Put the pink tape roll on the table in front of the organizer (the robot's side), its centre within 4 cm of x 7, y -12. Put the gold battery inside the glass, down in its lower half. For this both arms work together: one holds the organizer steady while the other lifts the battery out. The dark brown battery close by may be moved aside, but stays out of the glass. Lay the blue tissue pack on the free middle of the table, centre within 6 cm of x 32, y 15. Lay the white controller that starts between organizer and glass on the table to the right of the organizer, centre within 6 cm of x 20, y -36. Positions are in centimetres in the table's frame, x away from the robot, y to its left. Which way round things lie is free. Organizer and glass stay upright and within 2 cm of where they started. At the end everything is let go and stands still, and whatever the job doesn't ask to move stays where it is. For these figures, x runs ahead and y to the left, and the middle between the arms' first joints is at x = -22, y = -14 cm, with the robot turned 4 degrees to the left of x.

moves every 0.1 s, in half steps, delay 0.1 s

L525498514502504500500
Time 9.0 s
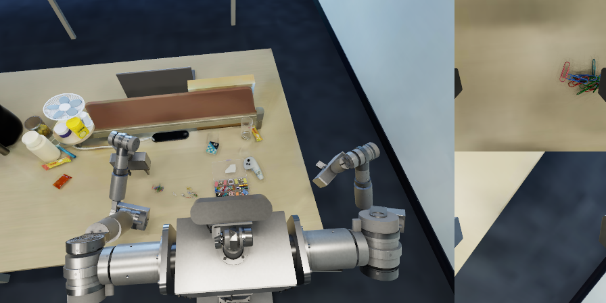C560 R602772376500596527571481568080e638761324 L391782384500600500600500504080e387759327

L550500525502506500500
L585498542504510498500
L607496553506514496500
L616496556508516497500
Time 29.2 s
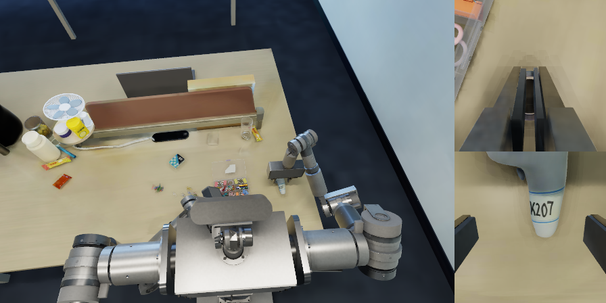C560 R559786375499600500600501507062e602763336 L501802351553582522539500408004e411779286

L500500500500500500496
L500500500500500500495
hold
hold
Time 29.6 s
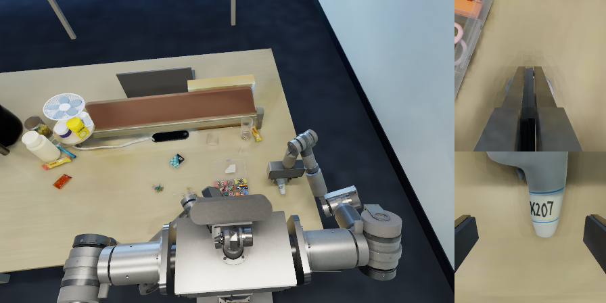C560 R559786375499600500600501507062e602763336 L501802351553582522539500408000e412779286

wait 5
L500482500
L500464500
L504446504
L503436508e540492525
L508450533502510494500e521488544
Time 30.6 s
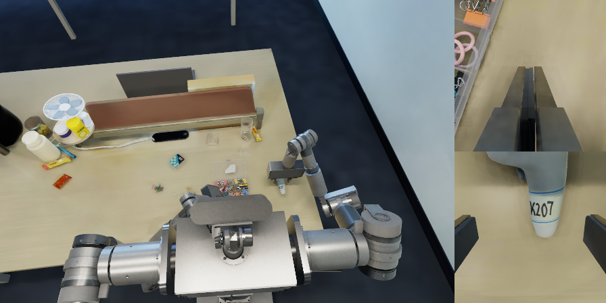C560 R559786375499600500600501507062e602763336 L500795351552583521539500408000e414778289

L513468551503520490500
L506484567505522492540
L503494568504522494540
L502504564502520494540
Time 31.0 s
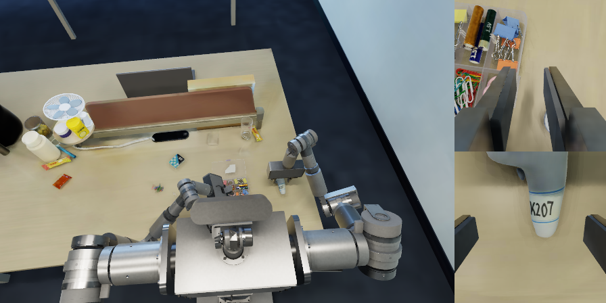C560 R559786375499600500600501507062e602763336 L504789360560579515524499403027e415775300

L502510558502520494540e455474571
L499522538502510496529e457482545
L490532523502502502508
L496528506
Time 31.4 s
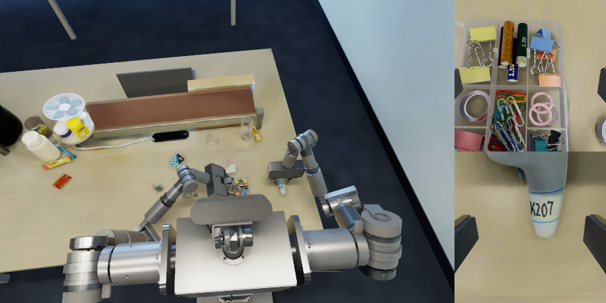C560 R559786375499600500600501507062e602763336 L504792370564576509514500401079e408771310

L500518502
L500508500
Le490498503
Le490498505
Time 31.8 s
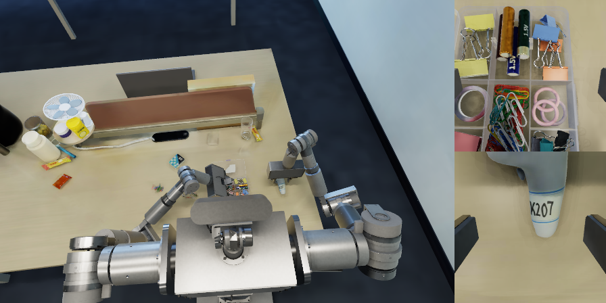C560 R559786375499600500600501507062e602763336 L504795370564576509514500401079e407771310

hold
hold
hold
R476500500500524500466 L498508500
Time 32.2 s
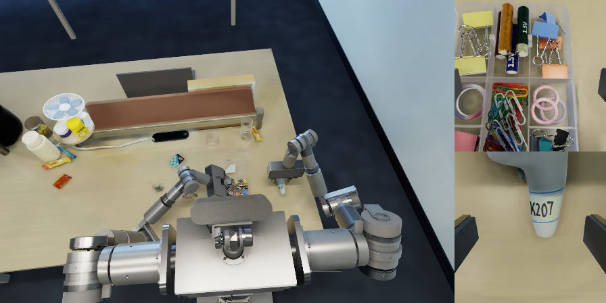C560 R559786375499600500600501507062e600763336 L504795370564577509513500401079e406771310

R452500501500550500466 L498518500
R434500500500556502484 L496520498
R430500499500558502500 L496522498
R430500499498560502500 L496518498
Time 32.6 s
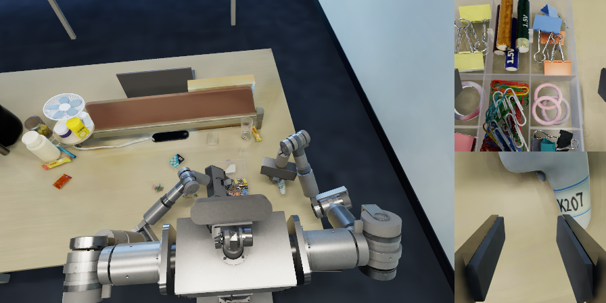C560 R551786376500600500595500470029e591763335 L504798370564576509513501401079e406772310

R428500497498560502500 L498514498
R428500497500558502500e433490487 L498508498
R428500497500558502500e437488488 L498502500
R432500499500560500500 L500500500500500500478
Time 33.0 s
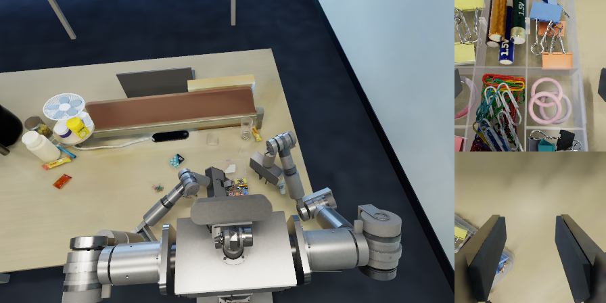C560 R537786376500600500571500430028e575762332 L504800370564577509513500401079e405772309

R430498499500560502500 L500500500500500500478
R430500497498558502500 L500500500500500500491e492498505
R432502497498560502500 L500500500500500500494e490498505
R446514496498544502500e469490490 L498502500500500500494
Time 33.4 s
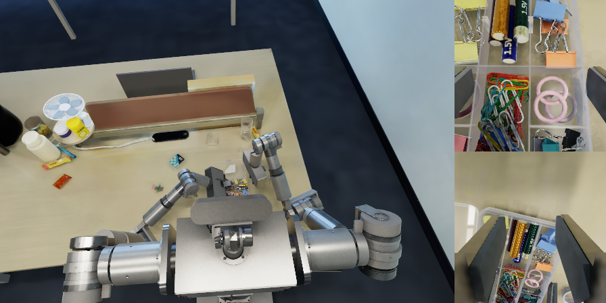C560 R524787377500600500531500405028e563759328 L503800370564576509514500401064e405772309

R458528495498528502500e494500496 L500500500500500500494
R484540501500514498500 L500500500500500500504
R496544498
R500536496
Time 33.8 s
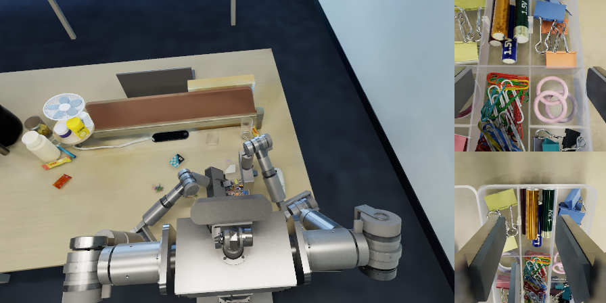C560 R517792377499600500513500401028e559759326 L503800370564576509514500401064e404772309

R502524496e528510508
R502512498e525506514
R508504507
hold
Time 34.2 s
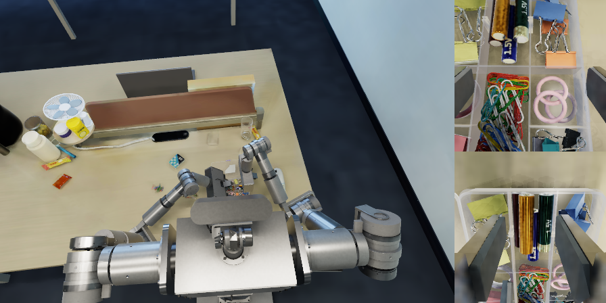C560 R517797376499600499513499401028e562761326 L503800370564576509514500401064e404772309

hold
hold
hold
R500508502500498500487
R500518504500498500487
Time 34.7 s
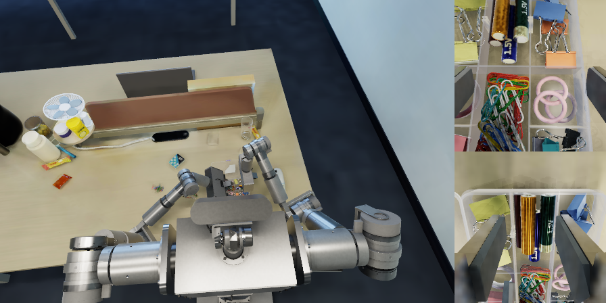C560 R517797377500600499513499401024e562761326 L503800370564576509514500401064e404772309

R500518502500500500495
R500514500e521504511
R500512500e525504516
R508512505
